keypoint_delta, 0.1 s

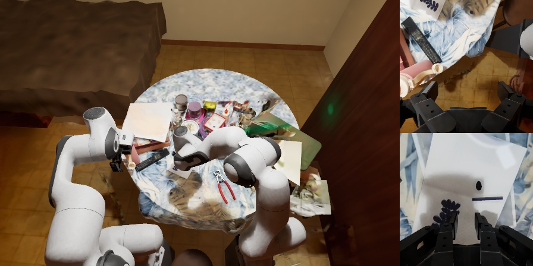R -93 1198 598, -1 100 1, 99 1 -16, 25. L -347 893 444, 0 100 -4, 3 -4 -100, 85. Camera 1250, 0 83 56, 100 0 0

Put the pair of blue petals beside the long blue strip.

R485493443499500504505500493 L500500500
